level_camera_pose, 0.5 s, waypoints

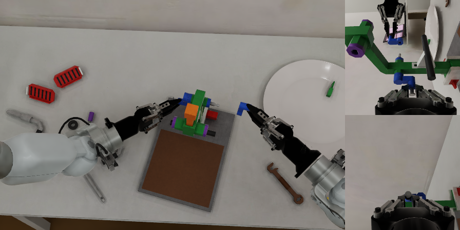R 184 891 427, -67 -1 74, 0 100 1, 16. L 13 952 473, 87 1 49, -1 100 0, 16. Camera 1092, 0 91 42, 100 0 0
R546723357433499574500600501016 L503738368587501549499600500016

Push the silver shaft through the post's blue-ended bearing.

R542723358433499574500600501000 L503738368587500549500600500000
